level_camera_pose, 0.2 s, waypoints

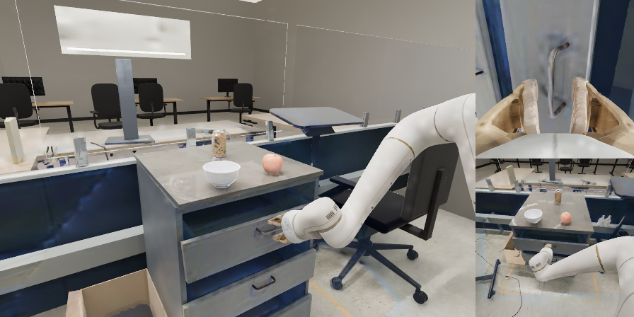R 127 490 805, -44 53 72, -27 -85 45, 38. Camera 350, 0 28 96, 100 -1 0
R532622451456553572473415545038

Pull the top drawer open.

R531623452456553572472415545033
